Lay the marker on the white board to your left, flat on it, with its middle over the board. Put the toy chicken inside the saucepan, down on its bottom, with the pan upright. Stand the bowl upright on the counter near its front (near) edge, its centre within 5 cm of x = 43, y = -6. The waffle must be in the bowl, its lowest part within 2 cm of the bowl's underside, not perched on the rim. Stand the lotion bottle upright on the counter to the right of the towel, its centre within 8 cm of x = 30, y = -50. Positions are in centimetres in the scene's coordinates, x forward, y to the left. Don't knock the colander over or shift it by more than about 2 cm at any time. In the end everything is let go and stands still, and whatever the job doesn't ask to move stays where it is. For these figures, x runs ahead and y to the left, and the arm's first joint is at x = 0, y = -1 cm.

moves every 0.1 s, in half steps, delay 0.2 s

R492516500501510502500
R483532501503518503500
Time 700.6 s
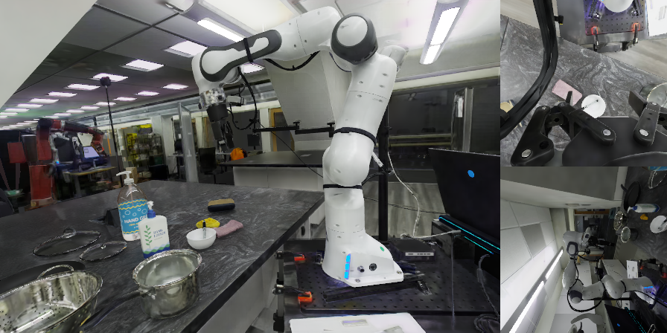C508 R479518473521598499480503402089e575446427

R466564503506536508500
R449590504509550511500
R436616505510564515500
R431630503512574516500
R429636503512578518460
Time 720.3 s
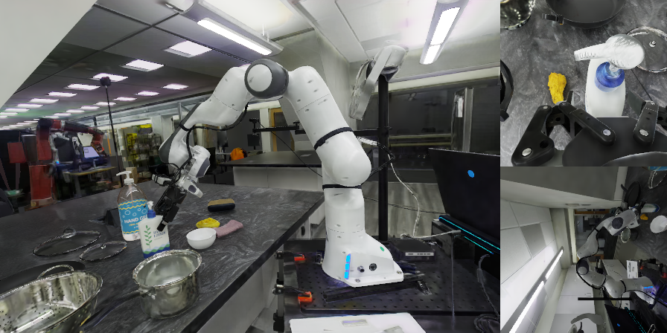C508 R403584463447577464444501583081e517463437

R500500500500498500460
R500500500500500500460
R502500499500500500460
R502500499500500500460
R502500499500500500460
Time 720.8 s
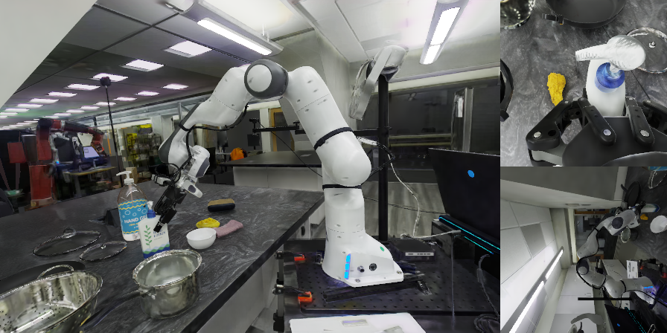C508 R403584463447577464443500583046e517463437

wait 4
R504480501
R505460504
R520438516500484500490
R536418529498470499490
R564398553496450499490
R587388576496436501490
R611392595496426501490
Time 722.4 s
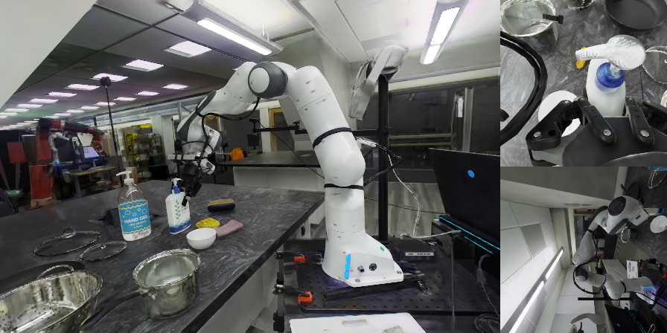C508 R425566482473576441408499540046e523462448

R621496610500414494490
R624510613500414494490
R626520616500414492490
R629522617500414492490
R629518617500414492490
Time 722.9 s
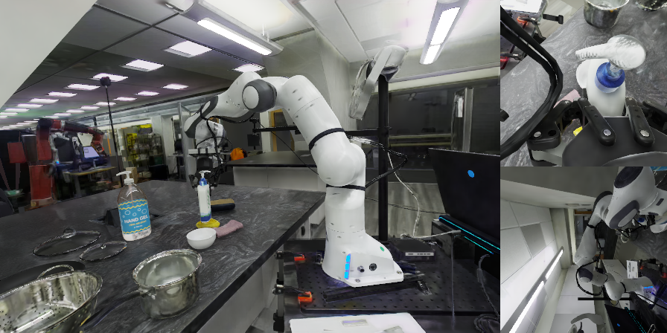C508 R448565500506577437401497487046e519471460

R629510619500414492490
R630500621500416492490
R630490621501416490490
R628480621501420490490
R627474618500422492490
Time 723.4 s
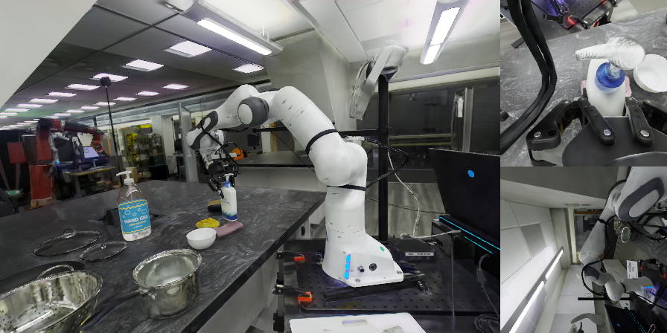C508 R471574521538578451422498437046e515481468

R614476613502428494490
R608482605504434495490
R595496583504442495490
R588506564504448495490
R570512540504460495490
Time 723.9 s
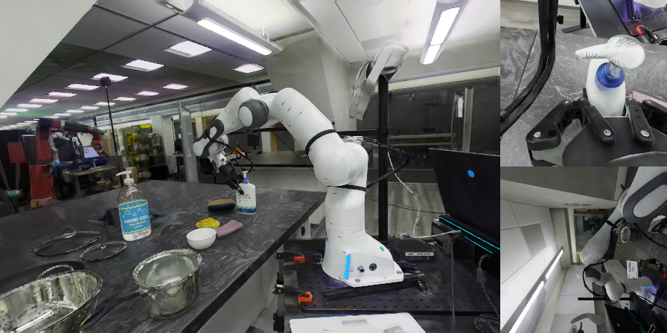C508 R489576542557578473460498408046e516482470

R558514524504472495490
R542504512504482495490
R533492507505490495490
R526488505505494497490
R526488505505496495490
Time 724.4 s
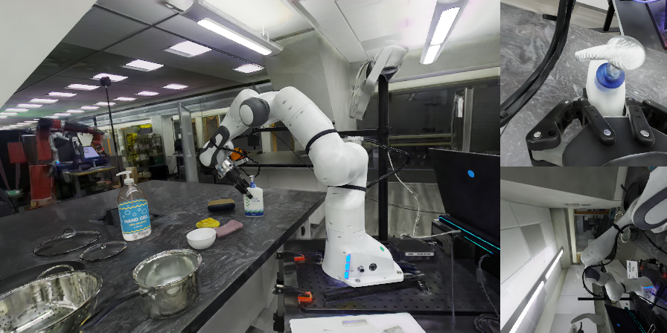C508 R497583549562577485480498402046e517481469

R526488505505496495490
R526488505505496495490
R526488505505498495490
R526488505505498495490
R522488504505498497490
R516488502
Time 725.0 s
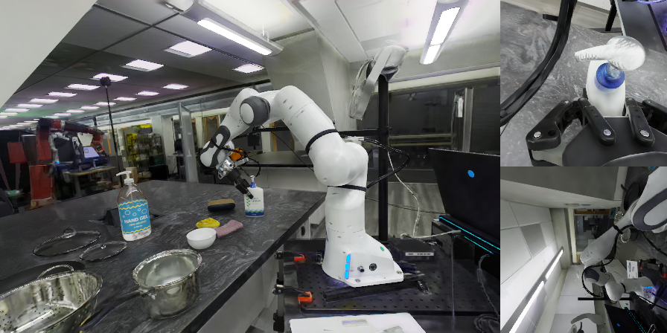C508 R498584549562577487481498402046e517480469

R510488501
R504488501
R498488501
R494488500
R494490500
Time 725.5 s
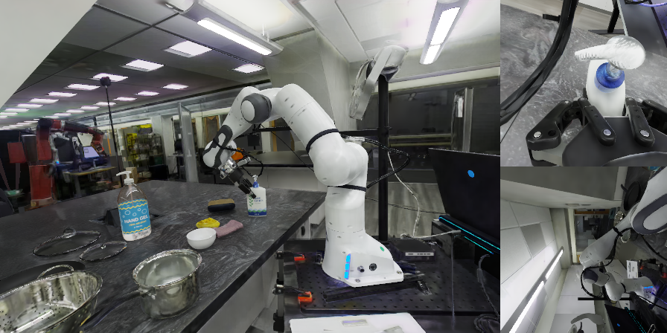C508 R501583549563577488482499402046e518478468

R496492501
R498496501
hold
hold
hold
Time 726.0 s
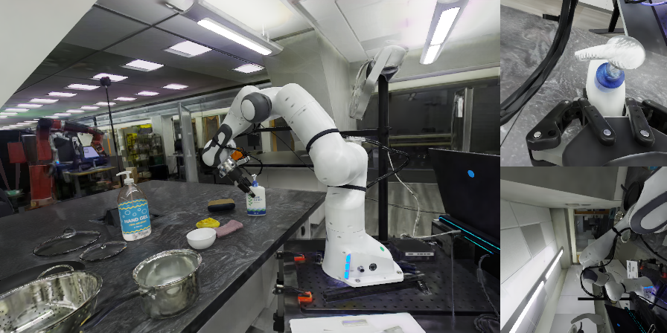C508 R500582549563577489482501402046e518477467

R500506500
R500514500499502498490
R500514500
R500514500
R499512502
R499510502
R499508502499500498534
R497506503499500498534
R497502503498500499534
R497506503500500500526
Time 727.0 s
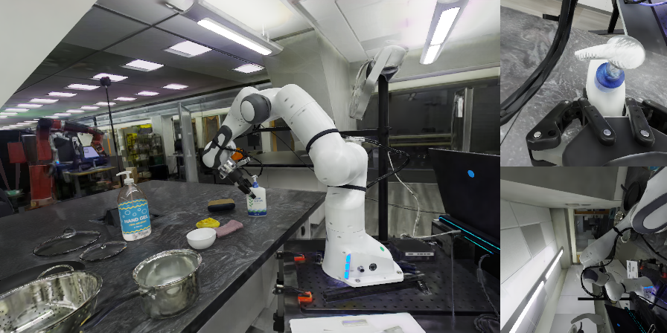C508 R501583549564576489482500402049e518478468

R499510502498500499517
R500512500498500499508
R500510500
R500506500
hold
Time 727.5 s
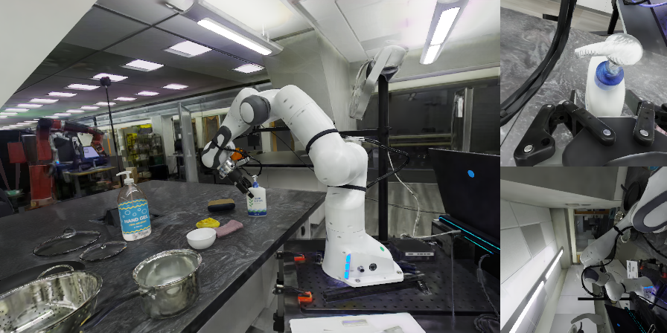C508 R500584550564576488482501402080e517479468

hold
hold
hold
hold
R486484498
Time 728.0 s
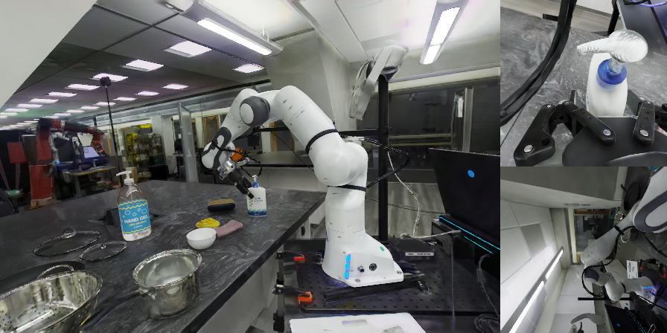C508 R500584550564576488481501402080e517480469

R475470501
R453446504
R436428505
R429426507
R429432507
R438450508
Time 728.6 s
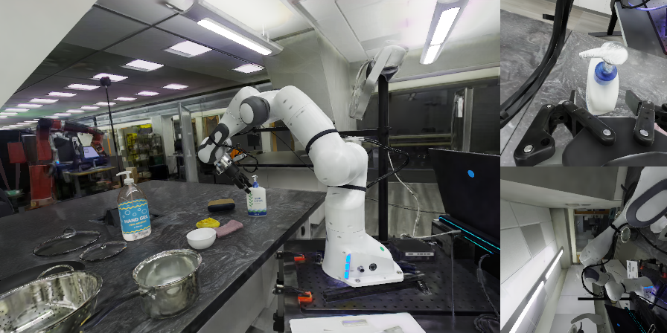C508 R495575551564576488481501402080e516480469

R446464508
R459480507
R467488505
R477498502
R483502501
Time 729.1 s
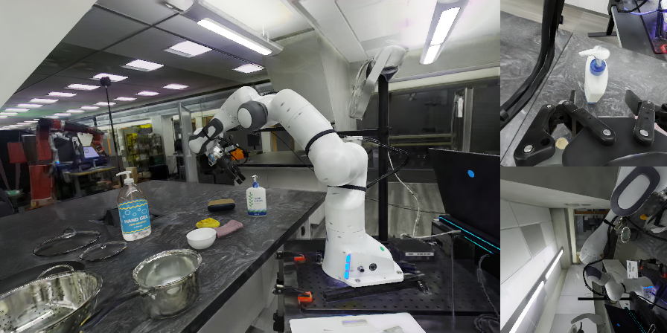C508 R487565552564576488481501402080e514484470

R488506499
R490506499
R490506497
R492504498
R494504498
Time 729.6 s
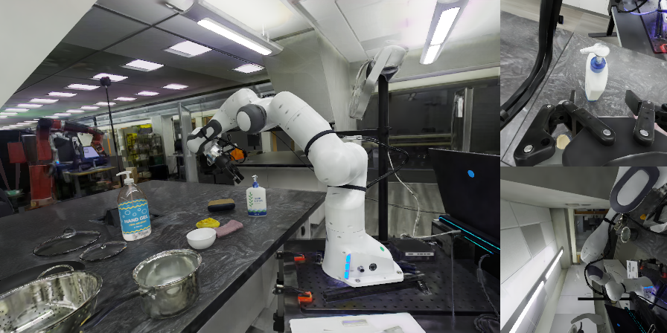C508 R485564553564576489482501402080e513486470

hold
hold
hold
hold
hold
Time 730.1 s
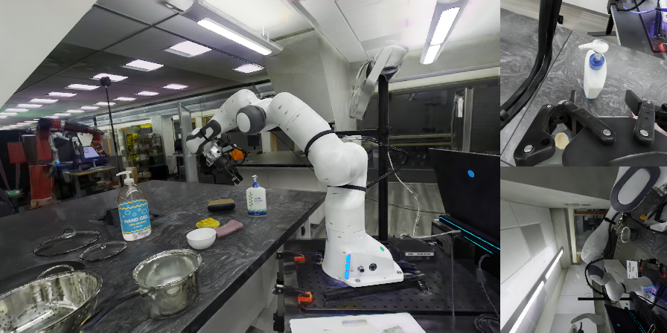C508 R484565552564576488482500402080e513487471

R493504481502504507500
R482510462503508513500
R465520424506516524500
R451526391509524536500
R443530355510530544500
R440530330511534549500
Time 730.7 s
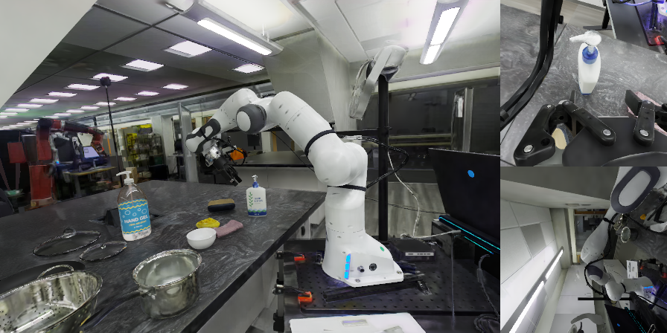C508 R480568549558580485477498403080e514484469

R442532312510538553460
R447534303510538553460
R454536300510538553460
R460536302510538553470
R467536314511536549480
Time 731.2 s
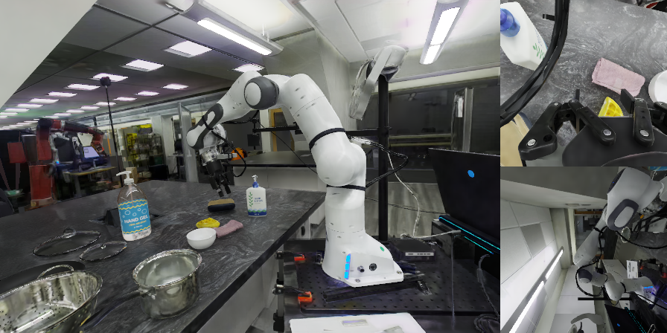C508 R464575524528594480459493409062e522467457

R471534328512536547490
R482540356510530538500
R490548379508524529500
R501552413507516519500
R507554438506510510500
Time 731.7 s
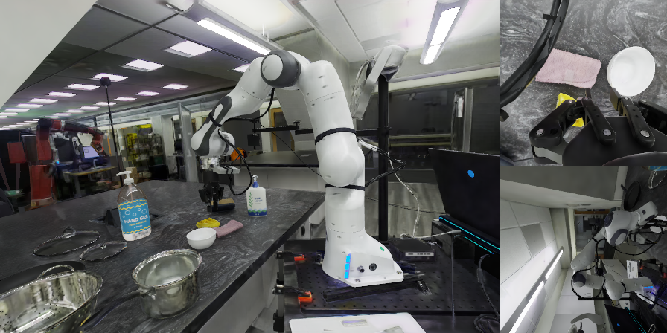C508 R452583497496598481445482419037e533455445

R509542459505506505500
R508532473505504504500
R503520480505502504500
R503514482
R503510482
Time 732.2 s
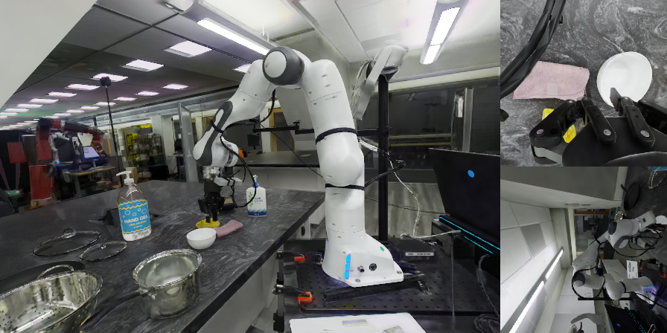C508 R452590490490598483441480421037e534455443

R505508483
R505508481
R505506483
R506500487
R504494493
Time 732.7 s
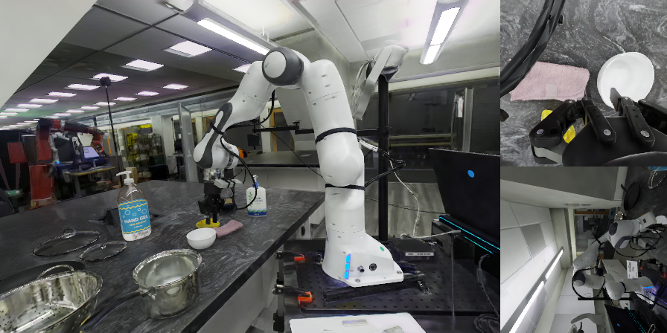C508 R452592489489598484442481421037e534455443

R503490497
R502490499
R502492499
hold
hold
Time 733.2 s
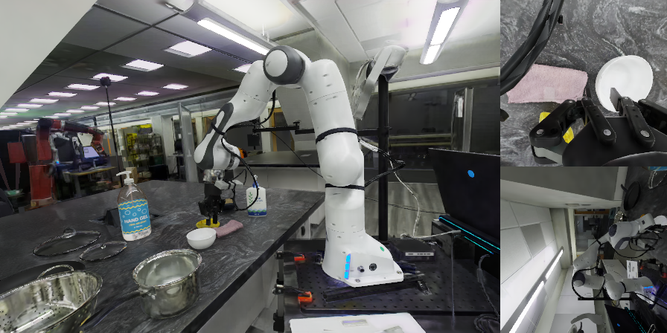C508 R452592487489598485442481421037e534454443

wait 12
R496518499
R495536496
R491548495
R487556496
R484548498
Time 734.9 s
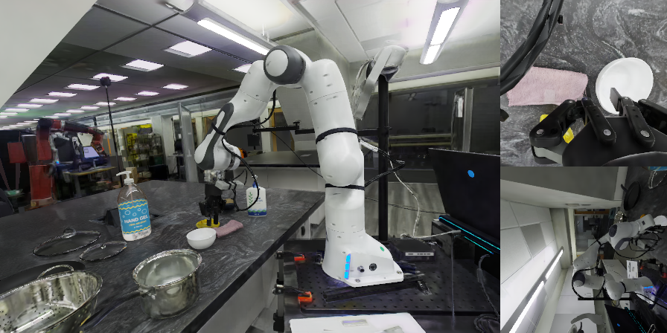C508 R453593487489598484441481421037e534455443

R483538501
R482522503
R483510508
R483504508
R486504506
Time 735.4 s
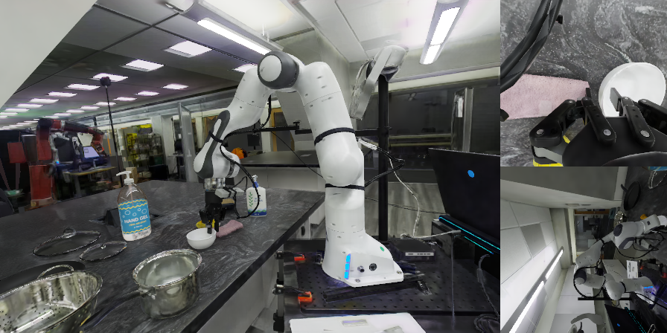C508 R453600485491598484440482422037e530457444

R486504506
R486504506
R488506505501496502463
R493506504499498502463
R495504503500498500466
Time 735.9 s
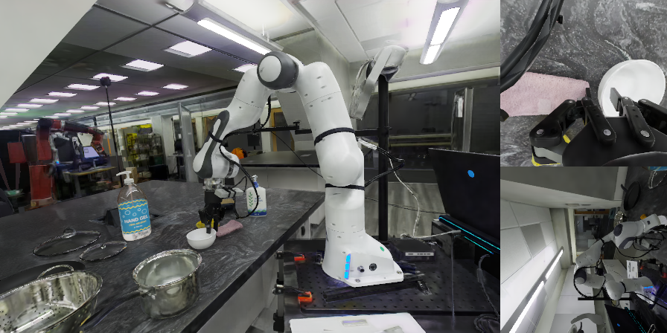C508 R452600486489598484441481422035e529457445

R498502501500500500476
R499500502500500500487
R502498501500500500494
R502498501500500500494
R502498501500500500494
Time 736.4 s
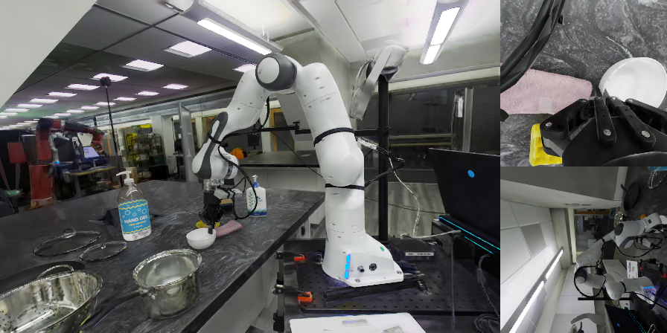C508 R451601486489598484442481421006e528458445

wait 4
R505476497
R506456493
R516436481
R526420468
R548432439
R567448415
R584466393498502493494
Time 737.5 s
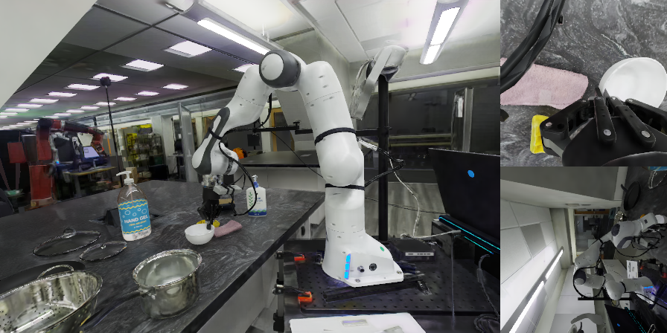C508 R450595486487598485442480421006e532456443

R591478382500502494494
R587484389
R579486404
R565500425
R553516442
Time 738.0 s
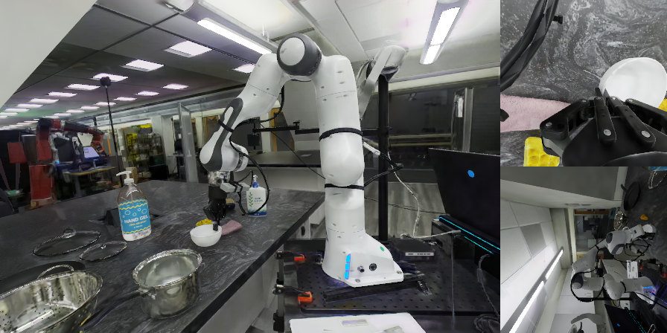C508 R461592469489598483442480421006e543450436

R537530463
R524542473
R513536483
R508534488
R502524492
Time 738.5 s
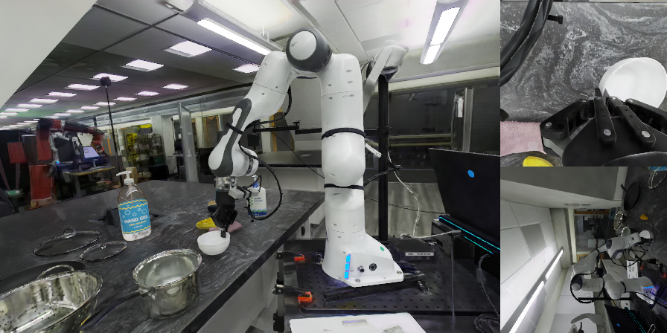C508 R468596461489598485442481421006e547448433

R502514492
R500506492
R498502491
R498502491
R498502491
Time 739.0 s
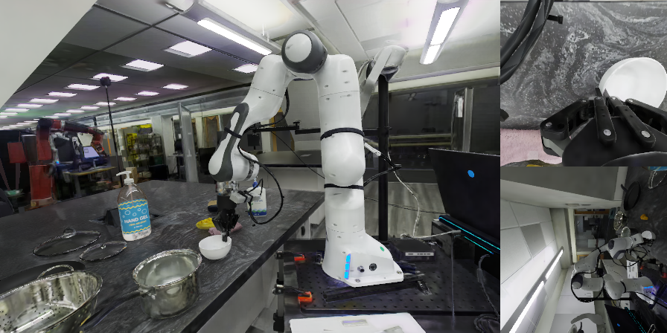C508 R469599461490598485441482421006e544449434

R500502494
R501502496
R504502499
R504502501
R503500503
hold
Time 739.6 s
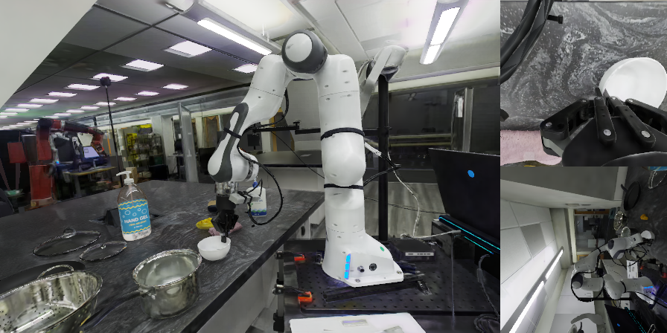C508 R468599460489598485442481421006e544449434

hold
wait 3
R501506498
R501512498499498502494
R501512498
R501510498
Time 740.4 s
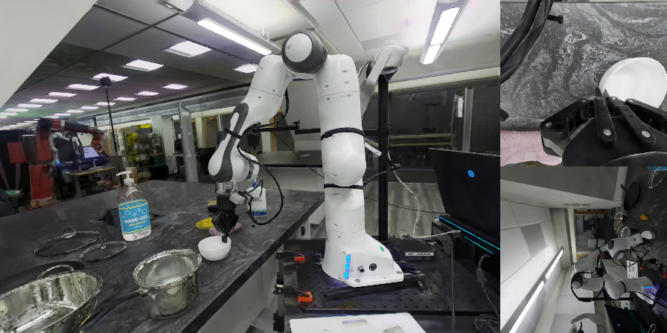C508 R469600460489598485441481421006e543449434

R498506499
R498504499
R496502499500500500523
R497502497500500500523
R497502497500500500522
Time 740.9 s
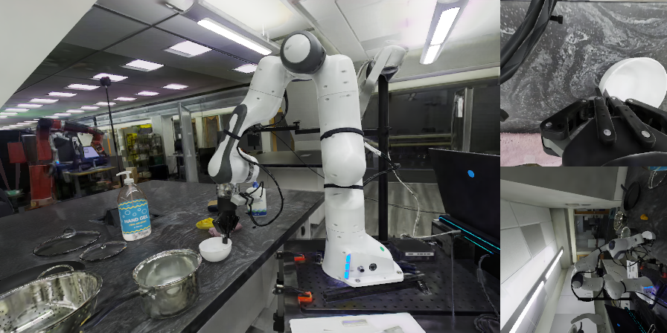C508 R469601460489598485442481421006e543450434

R497502497500500500512
hold
hold
hold
hold
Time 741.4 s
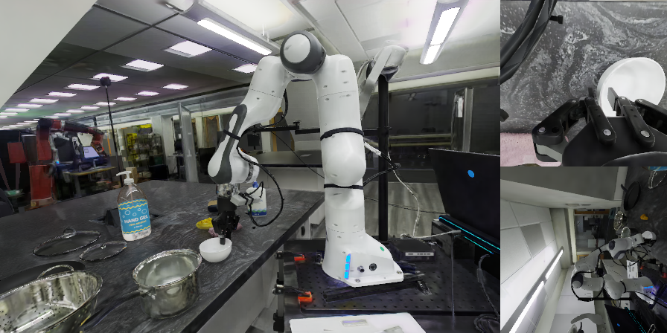C508 R469601460489598485442481421029e542450434

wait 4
R502478507
R506456510
R508428517
R514404523
R507408541499504496500
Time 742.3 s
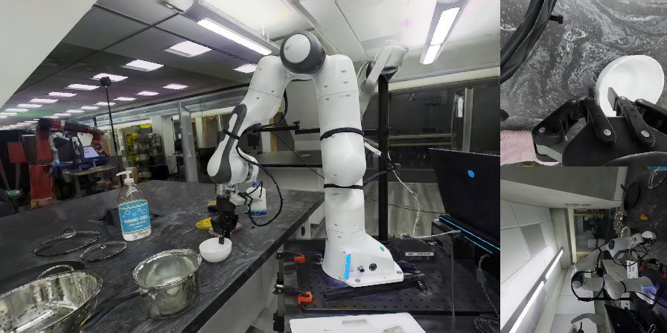C508 R467600460488598485443481420029e543449434

R500424560500506494500
R482452593503510488500
R467476619506512485500
R452494644509514484500
R441506660509516482500
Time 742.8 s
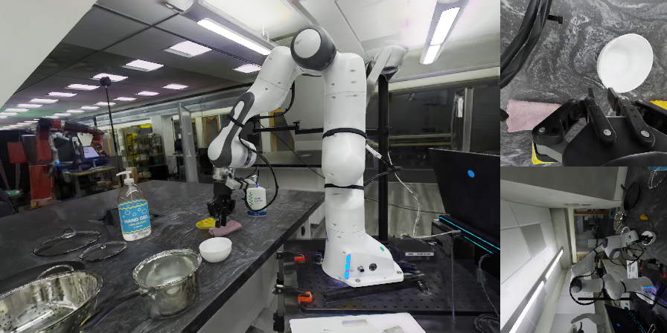C508 R464587470487598487440482422029e550448434

R435516667508516479540
R432518668508516477540
R435518660508516477540
R439516653510516480540
R450528629507514481537
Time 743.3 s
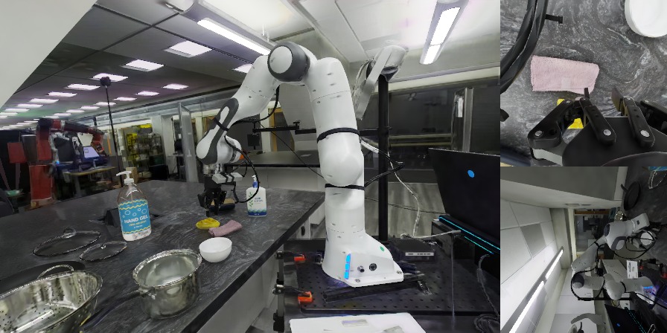C508 R451586497491599494432489427046e536454442

R463540610507512481528
R480550580505508483519
R493556556504504487509
R504544537503502488500
R510530525503502490500
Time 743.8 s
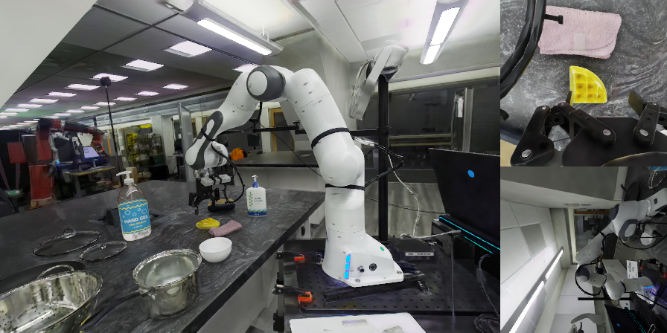C508 R441592516496600498427496432089e522464451

R511510520502502492500
R511498520504502495500
R512492518504502495500
R512490516504502495500
R514492516504502495500
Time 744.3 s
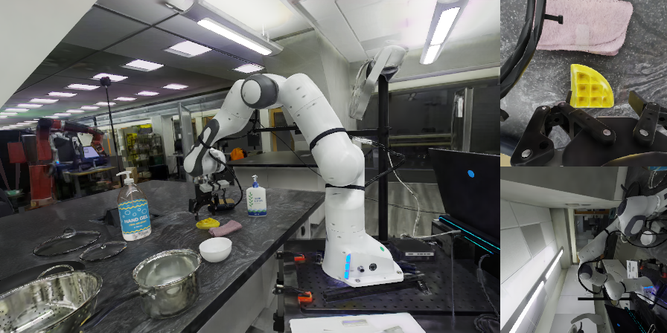C508 R440599518498600498427497432089e517469453

R515492514504502495500
R515494514502502494500
R512494510
R510496503
R505496497
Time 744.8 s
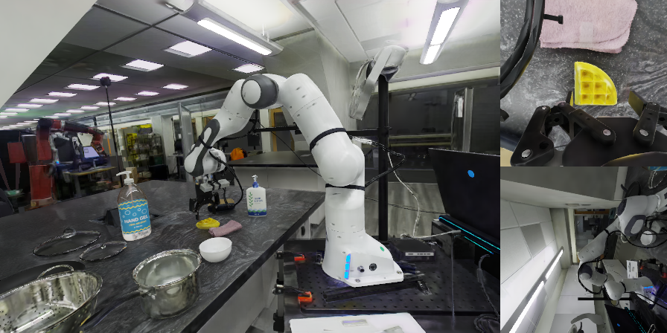C508 R441598520499600500427499432089e518469454

R504498495
R501498496
hold
hold
hold
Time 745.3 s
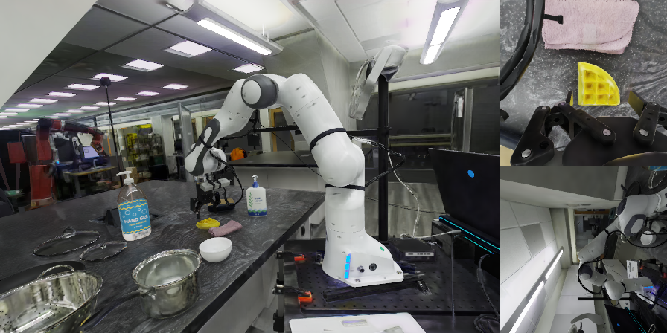C508 R442598520500600499426500432089e518469454

R499518498
R499536498
R499552498
R496564499501498502500
R491558502
R486548504503498505500
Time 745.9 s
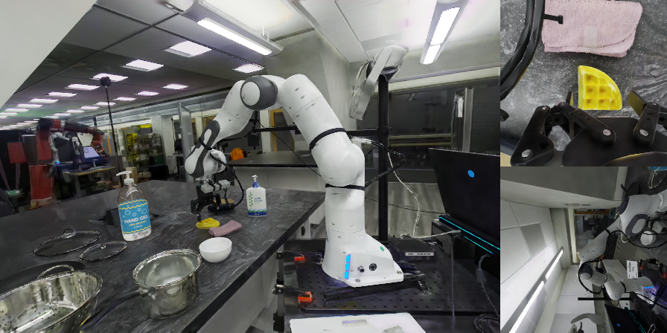C508 R443601519502600498426501432089e517470454

R484532504502498507500
R484518506502500507500
R484510506502500507500
R484508506502500507500
R484508504502500507500
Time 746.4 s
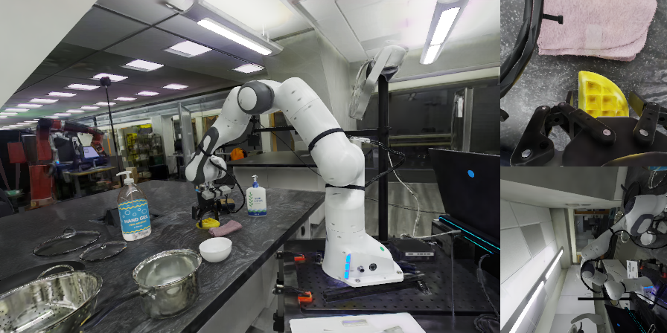C508 R444607519503600499427502432089e514473456

R486508504502500507500
R489508503500500506500
R492508500
R496506499499500504460
R498502499499498502460
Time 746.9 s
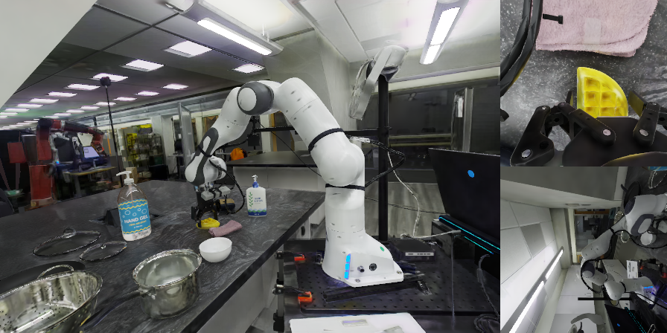C508 R442607520501600500427501432089e514473456

R500500500499498502460
R501498498499498502460
R502498499500498500460
R502498499500500500460
R503498497500500500460
